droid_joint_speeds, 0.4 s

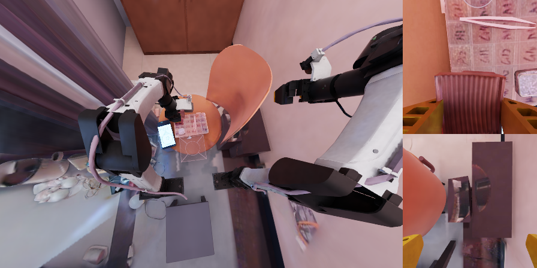R joints -40 90 108 -87 -17 -37, 278 -346 313, 46 1 -89, 1 -100 -1, 94. L joints -10 111 83 -60 16 80, 357 73 89, 0 -27 -96, -100 1 0, 47. Camera 63 15 631, 30 -9 -95, -11 -99 6

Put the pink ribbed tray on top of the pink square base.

[0.00, 0.00, 0.00, 0.00, 0.00, 0.00, 0.00, 0.01, 0.03, -0.09, 0.12, 0.00, 0.01, 0.55]
